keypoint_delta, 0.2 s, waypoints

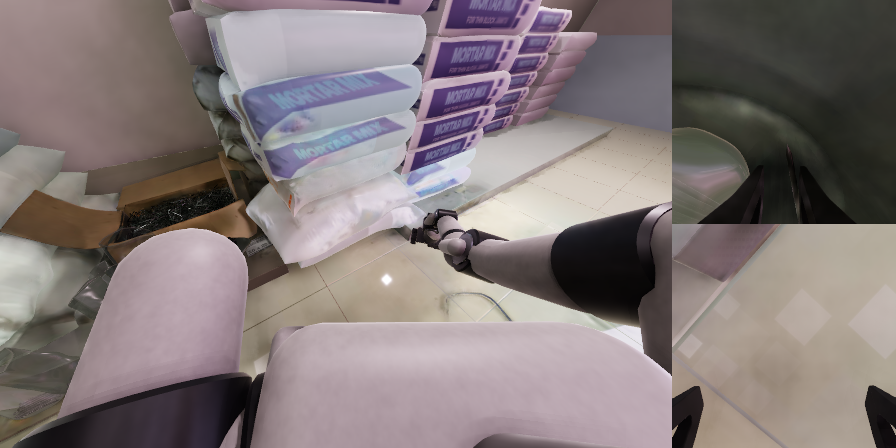R 388 657 526, 11 94 33, 95 0 -30, 89. L -440 652 383, 9 99 9, 89 -4 -45, 19. Base. Camera 738, 0 71 71, 100 1 0

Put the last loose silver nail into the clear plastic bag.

R500500500 L500502499496500502504500498 B500500500
